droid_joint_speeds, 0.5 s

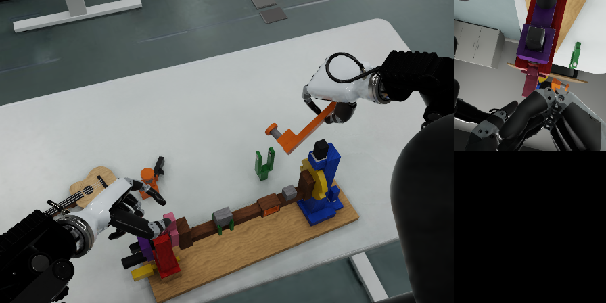R joints 109 -39 -34 92 -74 5 -13, 476 -133 185, -7 29 -95, 86 51 9, 11, tips -46 127 177, -52 165 195, -52 124 145, -72 130 134, -91 136 124. L joints -56 70 -17 -117 34 1 18, 355 173 197, -3 -95 -32, 97 5 -23, 34, tips 51 110 185, 55 179 196, 55 125 144, 76 130 135, 96 133 126. Camera -14 172 858, 56 -15 -82, -26 -97 0

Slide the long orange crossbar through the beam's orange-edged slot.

[0.10, 0.06, 0.07, 0.06, -0.04, 0.15, 0.00, 1.00, 0.000, 0.000, 0.000, 0.000, 0.000, 0.000, 0.000, 0.000, 0.000, 0.000, 0.000, 0.000, 0.000, 0.000, 0.000, -0.10, -0.10, -0.04, 0.14, -0.17, -0.21, 0.09, 0.58, 0.000, 0.000, 0.000, 0.000, 0.000, 0.000, 0.000, 0.000, 0.000, 0.000, 0.000, 0.000, 0.000, 0.000, 0.000]
